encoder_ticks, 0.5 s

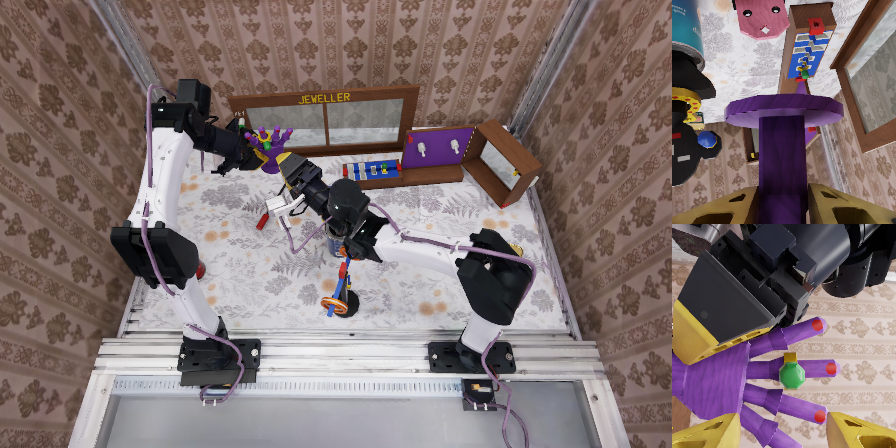R joints 55 98 67 40 9 -99, 323 122 350, 67 72 16, -20 -3 98, 36. L joints -5 105 118 -80 41 -108, 391 182 303, 26 -67 -70, 96 20 17, 20. Camera -172 -22 947, 50 4 -86, 2 -100 -4
2669,3161,2816,2504,2146,920,36,1991,3243,3391,1138,2517,818,20

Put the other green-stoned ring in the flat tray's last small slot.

2655,3177,2849,2482,2118,923,37,1991,3243,3391,1138,2517,818,0
